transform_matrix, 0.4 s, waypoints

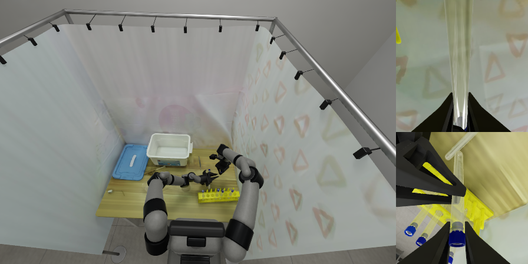R 417 -155 199, -26 7 -96, 72 -65 -24, 15. L 416 -132 151, 34 -93 -15, 94 32 15, 14. Camera -88 6 1235, 64 1 -77, 5 -100 2
right matrix: 0.641 0.721 -0.263 0.417 0.758 -0.649 0.067 -0.155 -0.122 -0.242 -0.963 0.199; gripper: 0.015
left matrix: 0.096 0.936 0.339 0.416 0.192 0.317 -0.929 -0.132 -0.977 0.154 -0.150 0.151; gripper: 0.014

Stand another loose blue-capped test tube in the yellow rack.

right matrix: 0.644 0.719 -0.261 0.416 0.755 -0.653 0.064 -0.154 -0.124 -0.238 -0.963 0.198; gripper: 0.007
left matrix: 0.091 0.934 0.346 0.416 0.199 0.323 -0.925 -0.132 -0.976 0.153 -0.156 0.151; gripper: 0.032
